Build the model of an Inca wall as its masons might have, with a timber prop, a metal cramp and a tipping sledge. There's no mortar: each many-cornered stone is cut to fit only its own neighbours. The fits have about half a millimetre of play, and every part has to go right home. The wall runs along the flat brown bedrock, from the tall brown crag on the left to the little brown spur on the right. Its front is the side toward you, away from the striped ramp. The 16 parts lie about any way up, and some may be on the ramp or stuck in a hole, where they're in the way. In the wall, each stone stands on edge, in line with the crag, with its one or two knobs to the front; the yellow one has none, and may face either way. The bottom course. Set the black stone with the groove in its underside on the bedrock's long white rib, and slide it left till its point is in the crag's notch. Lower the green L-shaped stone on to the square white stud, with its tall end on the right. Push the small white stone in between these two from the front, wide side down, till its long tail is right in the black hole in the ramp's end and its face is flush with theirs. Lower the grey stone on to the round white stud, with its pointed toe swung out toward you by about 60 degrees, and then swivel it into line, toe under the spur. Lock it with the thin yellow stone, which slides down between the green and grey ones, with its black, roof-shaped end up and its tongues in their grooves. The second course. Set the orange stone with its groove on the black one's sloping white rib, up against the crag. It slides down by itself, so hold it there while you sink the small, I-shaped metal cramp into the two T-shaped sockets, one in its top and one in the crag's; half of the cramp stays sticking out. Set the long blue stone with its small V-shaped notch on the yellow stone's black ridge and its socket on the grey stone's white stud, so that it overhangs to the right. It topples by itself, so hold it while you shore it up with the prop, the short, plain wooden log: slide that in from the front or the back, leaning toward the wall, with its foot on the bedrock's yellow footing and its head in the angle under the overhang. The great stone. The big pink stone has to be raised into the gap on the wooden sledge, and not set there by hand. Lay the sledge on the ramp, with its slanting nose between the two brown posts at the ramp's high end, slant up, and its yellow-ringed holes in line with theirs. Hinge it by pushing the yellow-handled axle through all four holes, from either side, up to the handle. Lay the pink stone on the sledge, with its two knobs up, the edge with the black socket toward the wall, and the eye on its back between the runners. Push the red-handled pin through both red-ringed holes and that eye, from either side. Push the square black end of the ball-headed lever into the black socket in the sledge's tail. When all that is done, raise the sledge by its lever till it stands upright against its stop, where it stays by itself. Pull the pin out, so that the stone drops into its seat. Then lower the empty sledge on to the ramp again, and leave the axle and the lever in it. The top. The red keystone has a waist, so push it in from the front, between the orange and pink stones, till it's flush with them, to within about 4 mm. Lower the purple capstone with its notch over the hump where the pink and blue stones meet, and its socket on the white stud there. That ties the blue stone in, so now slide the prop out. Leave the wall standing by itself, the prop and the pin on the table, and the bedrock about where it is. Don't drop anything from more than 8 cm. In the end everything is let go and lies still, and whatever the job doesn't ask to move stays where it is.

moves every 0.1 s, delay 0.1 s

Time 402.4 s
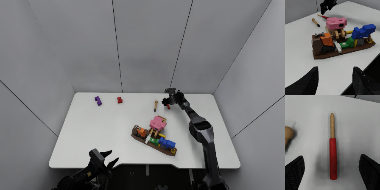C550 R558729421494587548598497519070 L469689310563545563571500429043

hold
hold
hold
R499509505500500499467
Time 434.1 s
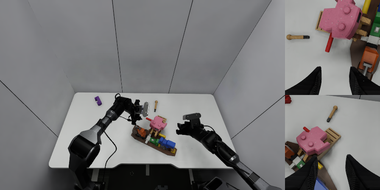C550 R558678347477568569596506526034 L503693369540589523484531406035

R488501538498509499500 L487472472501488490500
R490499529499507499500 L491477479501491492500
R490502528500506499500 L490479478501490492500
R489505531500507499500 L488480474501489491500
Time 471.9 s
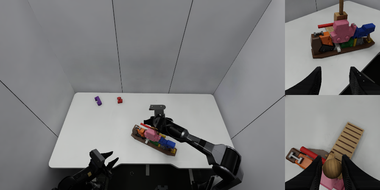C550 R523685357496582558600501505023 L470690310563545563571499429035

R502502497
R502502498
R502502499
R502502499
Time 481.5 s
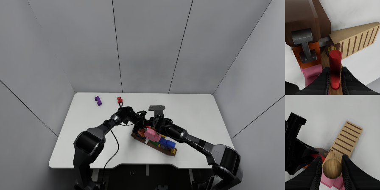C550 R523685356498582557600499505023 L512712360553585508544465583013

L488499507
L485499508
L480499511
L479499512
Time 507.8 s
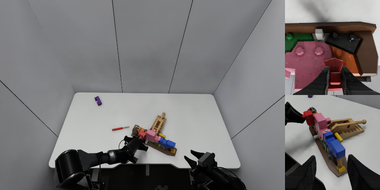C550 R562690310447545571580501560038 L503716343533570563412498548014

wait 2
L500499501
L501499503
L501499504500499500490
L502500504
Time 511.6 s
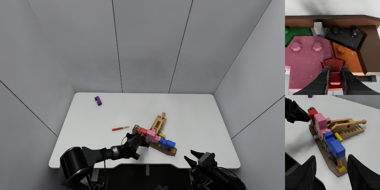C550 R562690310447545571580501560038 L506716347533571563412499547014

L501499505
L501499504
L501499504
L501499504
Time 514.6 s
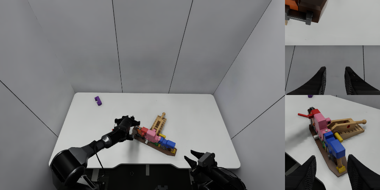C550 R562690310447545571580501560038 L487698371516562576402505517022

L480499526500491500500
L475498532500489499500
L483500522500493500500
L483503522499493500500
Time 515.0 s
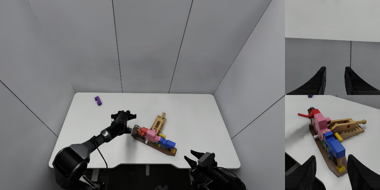C550 R562690310447545571580501560038 L479695380507561579400506504022

L481505526499492500500
L476506531499490500500
L483506522499493501500
L482509522498493501500
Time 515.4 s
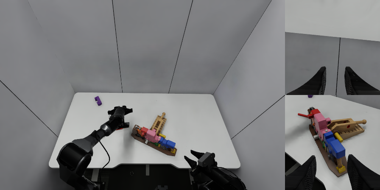C550 R562690310447545571580501560038 L472696389499561579400507493022

L479512525498493501500
L475514530498491500500
L473518530497491501500
L474520529497491501500
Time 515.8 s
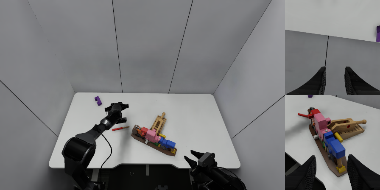C550 R562690310447545571580501560038 L464699397491562578402506483022

L474522528496492501500
L483517519497495500500
L482518518497495500500
L479521519497494501500
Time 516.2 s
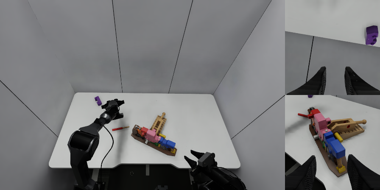C550 R562690310447545571580501560038 L455704406483564575404505474022

L476525523497493501500
L482519516497495501500
L481520514497495500500
L478522516497495500500
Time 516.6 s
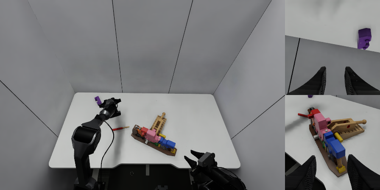C550 R562690310447545571580501560038 L447710412476565572406503467022

L474526519497494500500
L481521513497496500500
L481521511497496500500
L478522512497495500500
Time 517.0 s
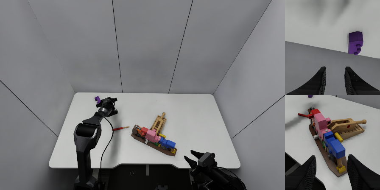C550 R562690310447545571580501560038 L439717417471567568408501460022

L477524513497494500500
L479522510497495500500
L483519507498496500500
L487516506498497500500
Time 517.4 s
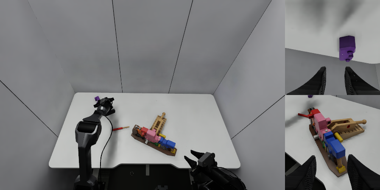C550 R562690310447545571580501560038 L431723420467569565411500454022

L489514505
L490513505498499500500
L492511504499499500500
L494510504499499500500
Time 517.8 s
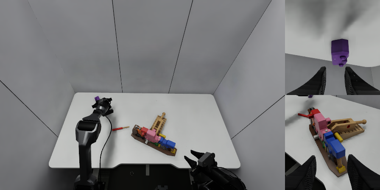C550 R562690310447545571580501560038 L427726421464569563413499451022

L496510503
L495509504499499500500
L495509504
L496508503
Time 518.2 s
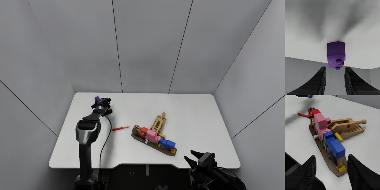C550 R562690310447545571580501560038 L425728422463570562413499450022

L499506502
L501505502
L502504502
L502504502
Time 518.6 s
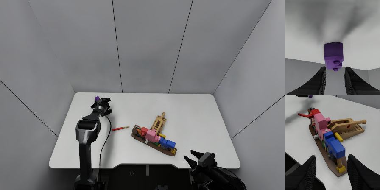C550 R562690310447545571580501560038 L423729422463570561414499449022

L502504502
L502504501
L501502501
hold
hold
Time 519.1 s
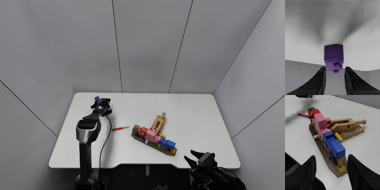C550 R562690310447545571580501560038 L424730423463570561414498449022

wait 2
L501501500500500500537
L500500500500500500537
L500500500500500499522
hold
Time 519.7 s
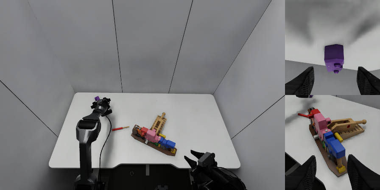C550 R562690310447545571580501560038 L424730423463570561414498449055

hold
hold
hold
L497505505
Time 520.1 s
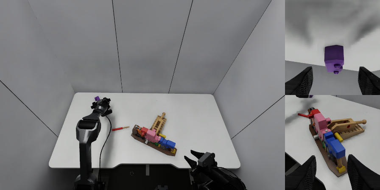C550 R562690310447545571580501560038 L424730422463570561414499449058

L495511508
L496512507
L495513507
L495510508
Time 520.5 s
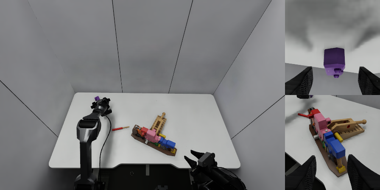C550 R562690310447545571580501560038 L422733424463570561414500449058

L495509508
L497506505
L498506504
L498506504
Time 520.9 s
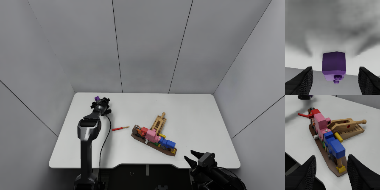C550 R562690310447545571580501560038 L421736427463570561414499449058

L497507505
L497508505
L497507504
L498505502
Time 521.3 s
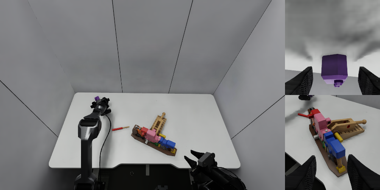C550 R562690310447545571580501560038 L420738429463570561414499449058

L500503501
hold
hold
hold
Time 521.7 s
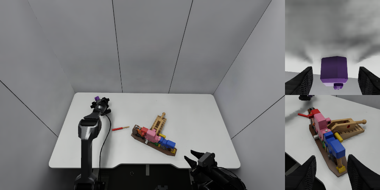C550 R562690310447545571580501560038 L420738429463570561414499449058

hold
L500501500499500500460
L500500500499500500460
L500500499500500500460
L500500499500500501468
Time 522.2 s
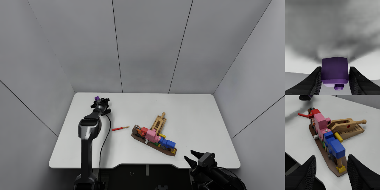C550 R562690310447545571580501560038 L420739429464571561414499450034

L500501499500500501468
L499500499499500500468
L499494498
L499488499
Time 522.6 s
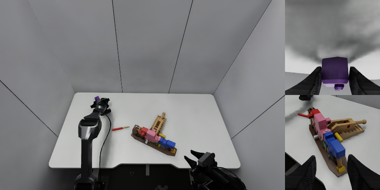C550 R562690310447545571580501560038 L420739429464570561414499450034

L500482499
L500477500
L499478501
L499481502
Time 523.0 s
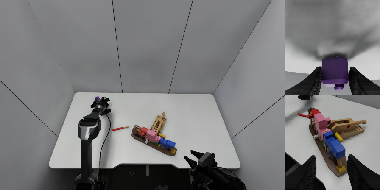C550 R562690310447545571580501560038 L420737428464572559413498450034

L499485503
L499487503
L499487504
L499487504
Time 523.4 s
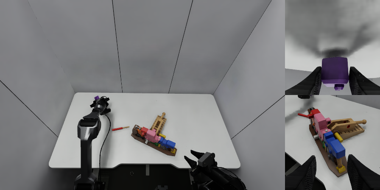C550 R562690310447545571580501560038 L420736428464572559413498450034

L499489503
L499492502
L499497501
hold
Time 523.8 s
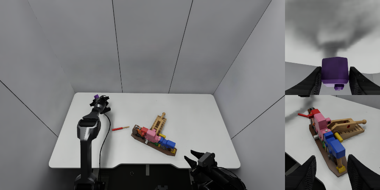C550 R562690310447545571580501560038 L420733429464571561413499450034

hold
hold
R496490506495502503510 L514495501503503498490
R492479513490504506510 L528489503505505496490
R492478513490504507505 L528490502505505496490
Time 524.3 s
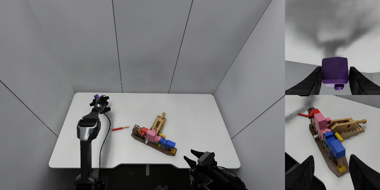C550 R561689311447547571581503559046 L420732429464571561413500450034

R491478515490504508500 L539489503506508495490
R489481517488504508500 L544489502506509494490
R488479520487505508500 L548488501506510493490
R491484514491503506500 L537492500505508494490
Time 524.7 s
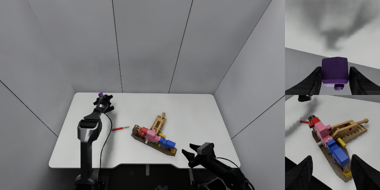C550 R558682317446551568583516553048 L431727430472568568411507456034

R490486516491503506500 L537492498505508494490
R488487520489504506500 L539492496504509493490
R486484525488505508500 L546490495505510492490
R489488518491504506500 L537492496504508494490
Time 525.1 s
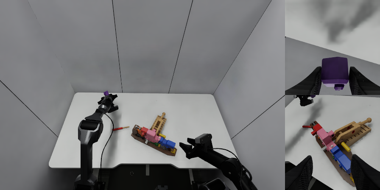C550 R555677323446554564584527547048 L442723429482566573408515463034

R488490519491504506500 L538492494503508493490
R486491523490505506500 L541492492503509493490
R484490529488505507500 L546490489503510491490
R488492522492504505500 L538494491503508493490
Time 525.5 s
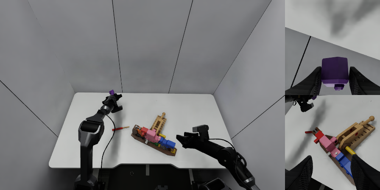C550 R552674330446557561584539538048 L453718428492563577407523471034

R488494523492504505500 L538493490502509493490
R486496526490505506500 L540493487502510492490
R483495532489506507500 L545491484502511491490
R487496523492504506500 L537494487501508492490
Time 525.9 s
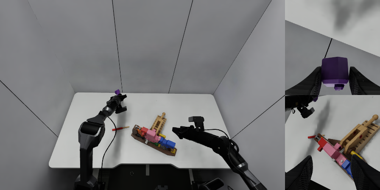C550 R547672338445560558583547530048 L464715425503561579407530480034

R487499525491505506500 L537494485501508492490
R485501530490506506500 L539494482500509492490
R484502535488507507500 L542493478500510491490
R483506537487507508500 L546491479501512490490
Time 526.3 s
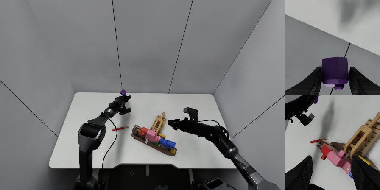C550 R543673347445563554582555519048 L474711420513559579408537488034

R482508538487507508500 L546490480501513488490
R483510537487507507500 L545490482501514488490
R483513536487507507500 L535494483500511491490
R484516536488508507500 L527497483499507494490
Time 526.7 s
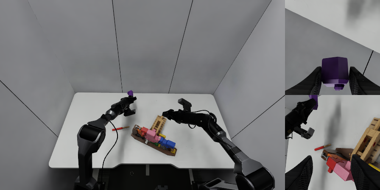C550 R537677360444566550578563504048 L486707415529555578412547500034

R484518536488508507500 L521500482498505496490
R489512525491506505500 L515502486498503497490
R490512525492506505500 L522500480497505495490
R488515527491506505500 L530497473497507493490
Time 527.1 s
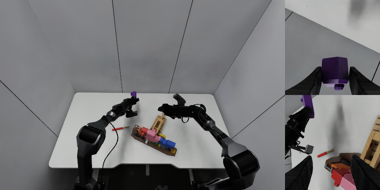C550 R533682370444569546573567489048 L491705411534555577413549503034

R488518528490506505500 L534495470497509492490
R492513518493504504500 L537494467497511491490
R496506508496502502500 L537494465496511490490
R498500502 L538494463496512490490
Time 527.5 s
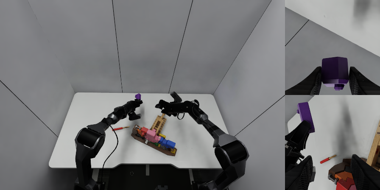C550 R530688378444570543570569479048 L500702403543553573417555508034

R498498501 L529497472496509493490
R499498501 L528497470496510493490
R499499501 L528497467495510493490
L530497464495511492490
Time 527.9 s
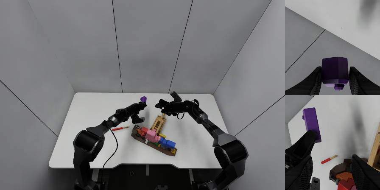C550 R530688378443570543569569479048 L508699395553552567422561515034

L527498468495509493490
L522499471496508494490
L518500474495507495490
L516501477495507495490
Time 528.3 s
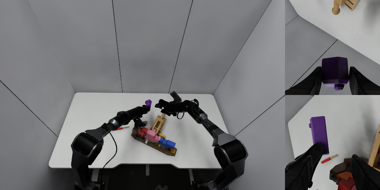C550 R530688378443570543569569478048 L515697387561550561427566519034

L514501479496506496490
L513502481496505496490
L511502483496504497490
L511503484496504497490
